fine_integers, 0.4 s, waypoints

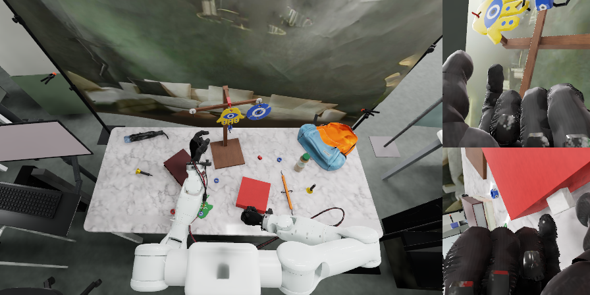R 279 -138 52, 53 -14 -84, -25 -97 0, 31, tips -27 -145 182, -21 -177 177, -14 -128 91, -2 -131 77, 6 -133 70. L 536 79 405, 13 -62 77, 98 18 -3, 23, tips -32 148 194, -15 167 190, -29 126 96, -17 127 82, -2 122 75. Camera -26 -5 1291, 49 2 -87, 1 -100 -1
27869,-13778,5243,29218,-3799,8683,3108,-2687,-14535,18200,-2055,-17729,17739,-1356,-12751,9081,-212,-13104,7693,612,-13258,7038,53555,7868,40519,4525,5879,-13410,2327,-3201,14824,19423,-1454,16729,19038,-2890,12614,9630,-1707,12681,8159,-214,12211,7476

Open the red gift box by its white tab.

28777,-13857,3934,29230,-3831,8704,2969,-2765,-14461,18227,-2053,-17726,17738,-1356,-12751,9081,-209,-13102,7697,612,-13259,7037,53553,7853,40524,4532,5878,-13407,2600,-3174,14829,19423,-1416,16664,19002,-2889,12613,9631,-1707,12681,8159,-211,12210,7479
